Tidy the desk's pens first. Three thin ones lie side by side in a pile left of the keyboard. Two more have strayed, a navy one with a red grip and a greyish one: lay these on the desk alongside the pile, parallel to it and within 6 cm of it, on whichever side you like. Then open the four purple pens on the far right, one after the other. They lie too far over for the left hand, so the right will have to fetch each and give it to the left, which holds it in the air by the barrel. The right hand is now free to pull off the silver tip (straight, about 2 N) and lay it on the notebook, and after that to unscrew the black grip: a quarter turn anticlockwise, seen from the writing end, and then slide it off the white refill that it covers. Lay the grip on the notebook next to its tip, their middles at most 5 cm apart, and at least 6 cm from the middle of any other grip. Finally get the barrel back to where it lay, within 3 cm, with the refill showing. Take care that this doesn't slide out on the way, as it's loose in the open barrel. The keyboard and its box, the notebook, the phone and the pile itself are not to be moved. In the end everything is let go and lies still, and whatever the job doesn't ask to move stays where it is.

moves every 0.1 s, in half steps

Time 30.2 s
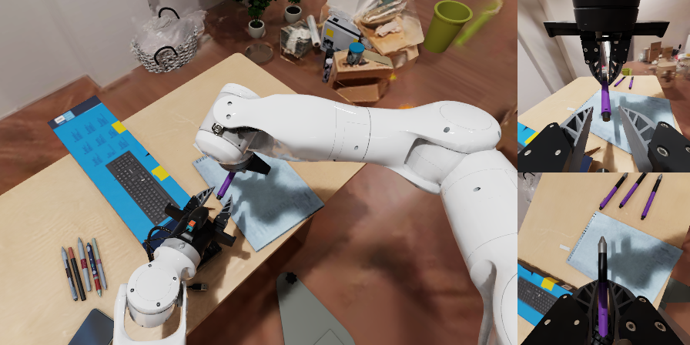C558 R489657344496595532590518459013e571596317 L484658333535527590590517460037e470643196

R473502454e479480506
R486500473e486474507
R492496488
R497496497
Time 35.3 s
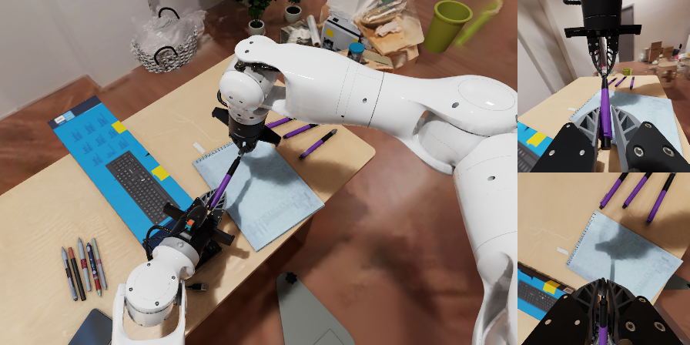C558 R494656357491599513590514459013e573587319 L483657333535527590590517460014e469643196

R514498524e501510498
R510500513
R505500507
R505502504
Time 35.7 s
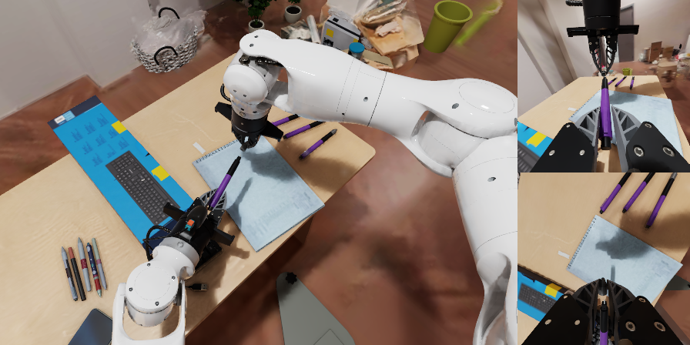C558 R495655359490599513590515459013e574588319 L483657333535527590590517460014e469643196

R504502501
R504502501
R504502501
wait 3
R512512495498500499490
R526524487497500497490
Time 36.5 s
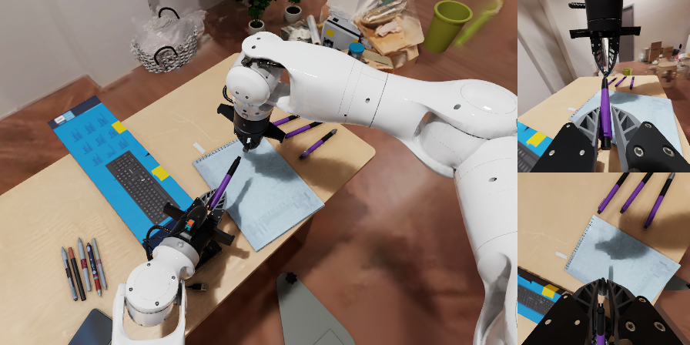C558 R497657359491599513590514459013e575588319 L483657333535527590590517460014e469643196

R551554469494500495490
R571576455489500494490
R584590442486500491490
R583590436488500490490
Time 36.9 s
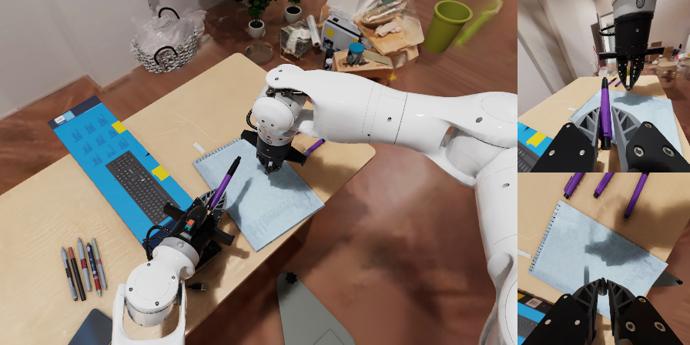C558 R511671350496600506590507458013e585592316 L483657333535527590590517460014e469643196

R573586433489500491490e547532477
R563580435489500494490e543534476
R537560458493500496490
R519542480
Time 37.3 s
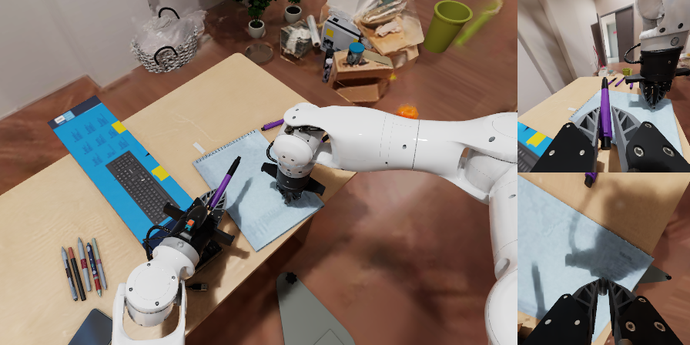C558 R522686340500600500591500458013e592597313 L483657333535527590590517460014e469643196

R505524494
R503514497
R498506499500500500514
R498504499500500500509
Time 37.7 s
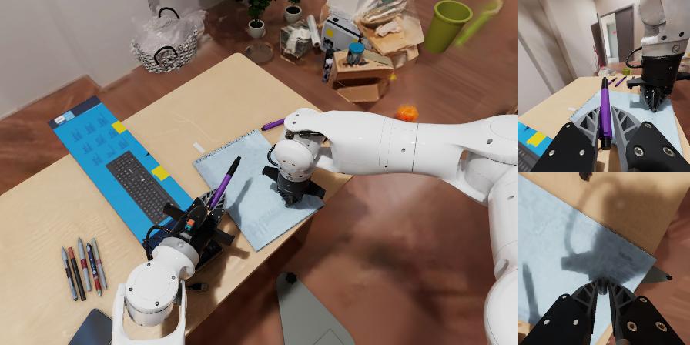C558 R522688339500600500591500458018e592597312 L483657333535527590590517460014e469643196

R498504499500500500506
hold
hold
hold
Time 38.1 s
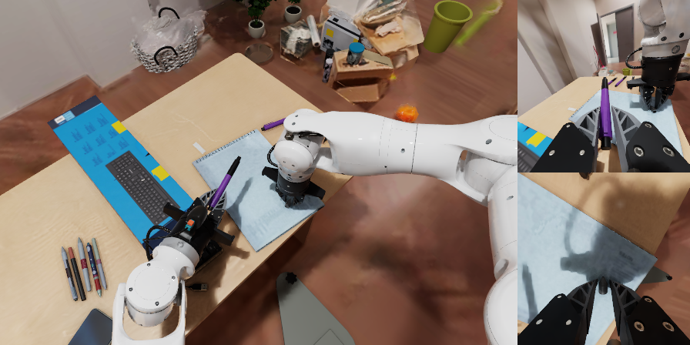C558 R522688339500600500591500458021e592597312 L483657333535527590590517460014e469643196

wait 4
R499490502500500500507
R497478503500500500507
R481448520
R464424538503500503500
